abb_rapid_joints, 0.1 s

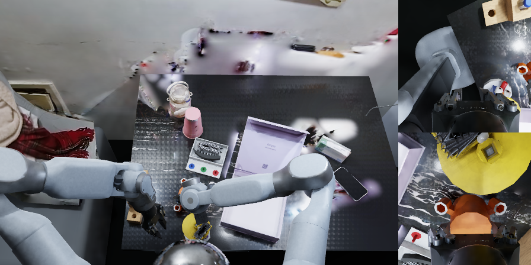R joints 14 74 -86 104 -44 6 -61, 413 33 47, 34 12 -93, -34 94 0, 79. L joints -54 -48 120 -123 125 -19 -39, 247 115 145, -27 -25 -93, 92 -35 -17, 35. Camera -31 -5 1344, 49 0 -87, 3 -100 1
T_ROB_R: MoveAbsJ [14.0,74.1,-86.1,104.2,-44.4,6.3,-60.9], vmax, fine, tool0;
T_ROB_R: g_MoveTo 78.9;
T_ROB_L: MoveAbsJ [-54.5,-47.7,120.2,-122.5,125.3,-19.1,-38.8], vmax, fine, tool0;
T_ROB_L: g_MoveTo 35.3;

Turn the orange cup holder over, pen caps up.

T_ROB_R: MoveAbsJ [14.2,73.9,-86.0,104.5,-44.3,6.4,-61.0], vmax, fine, tool0;
T_ROB_R: g_MoveTo 38.2;
T_ROB_L: MoveAbsJ [-54.7,-47.5,120.2,-122.3,125.2,-19.0,-39.0], vmax, fine, tool0;
T_ROB_L: g_MoveTo 37.0;
